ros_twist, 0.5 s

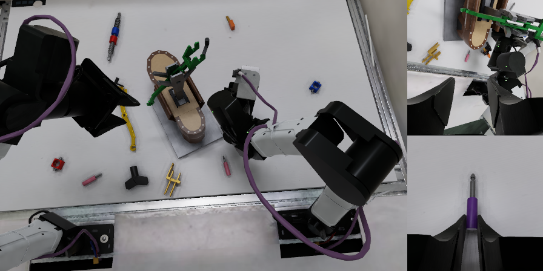R 355 -145 30, 89 -21 -40, -24 -97 -2, 15. L 225 114 266, 42 -34 -84, 50 -68 53, 46. Camera -30 -28 804, 33 -1 -94, -7 -100 -1

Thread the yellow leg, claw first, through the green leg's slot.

right_twist: {linear: {x: 0.002, y: 0.002, z: 0.003}, angular: {x: 0.01, y: -0.01, z: 0.00}}
right_gripper: {position: 0.040}
left_twist: {linear: {x: 0.000, y: 0.000, z: 0.000}, angular: {x: 0.00, y: 0.00, z: 0.00}}
left_gripper: {position: 0.047}
